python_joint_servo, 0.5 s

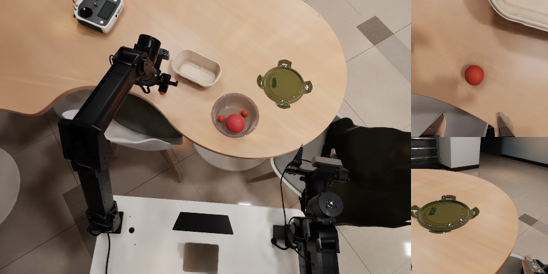R joints 2 2 1 -2 9 -2, 246 -323 153, 99 -11 -11, -11 -99 3, 88. L joints -15 117 103 -58 0 -1, 459 197 105, 27 -5 -96, -21 -98 -1, 40. Camera 23 9 915, 30 1 -95, 7 -100 2
right.servo_j([0.040, 0.035, 0.014, -0.040, 0.157, -0.033])
right.gripper.move(0.088)
left.servo_j([-0.257, 2.038, 1.801, -1.004, -0.006, -0.014])
left.gripper.move(0.040)

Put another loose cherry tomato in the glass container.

left.servo_j([-0.259, 2.086, 1.771, -0.934, -0.005, -0.014])
left.gripper.move(0.041)
